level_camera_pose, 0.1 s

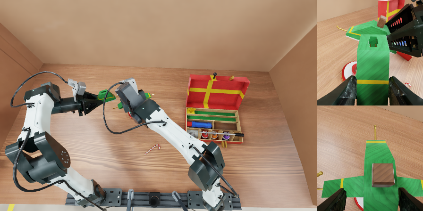R -126 641 368, -27 68 68, 93 0 37, 54. L -264 611 334, 87 34 36, 47 -33 -82, 27. Camera 862, 0 89 45, 100 1 0
R469660342473568568593500537054 L434653333587534536547467418027

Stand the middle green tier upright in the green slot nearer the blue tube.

R469659344473567569593500536055 L433650334587531538547469417000
